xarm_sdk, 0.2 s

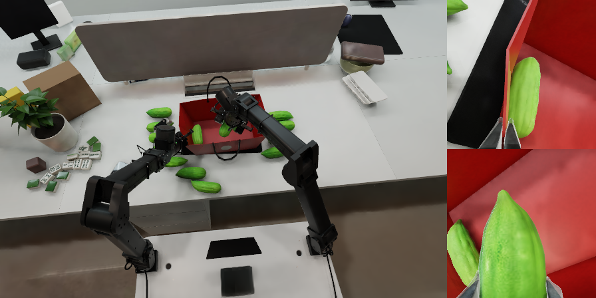R 463 -27 149, 41 13 -90, -44 -84 -32, 46. L 443 164 109, 72 -24 -65, 20 -83 53, 3. Camera -99 29 918, 50 -3 -86, -9 -100 -2
right.set_servo_cartesian([462.7, -26.6, 149.0, -160.7, -16.5, -33.3])
right.set_gripper_position(446)
left.set_servo_cartesian([442.5, 164.5, 109.0, 140.9, -33.5, 37.8])
left.set_gripper_position(26)

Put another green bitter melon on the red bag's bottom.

right.set_servo_cartesian([490.5, 16.4, 107.4, -155.4, -16.7, -17.4])
right.set_gripper_position(14)
left.set_servo_cartesian([442.4, 164.3, 108.9, 140.9, -33.5, 37.7])
left.set_gripper_position(0)
